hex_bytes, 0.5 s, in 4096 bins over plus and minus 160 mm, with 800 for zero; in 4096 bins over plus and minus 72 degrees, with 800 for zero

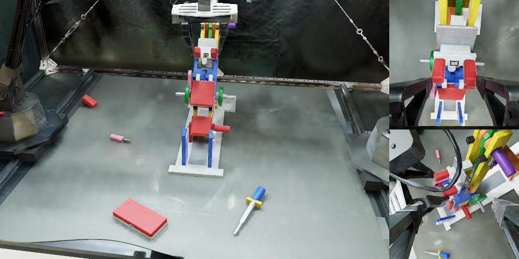R 127 239 957, -72 69 -7, 47 57 67, 66. L 26 358 877, 5 98 19, 100 -3 -7, 57. Camera 587, 0 56 83, 100 0 0

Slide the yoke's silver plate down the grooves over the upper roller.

80080080080080080001C7F37FE80D7FC803801BD1
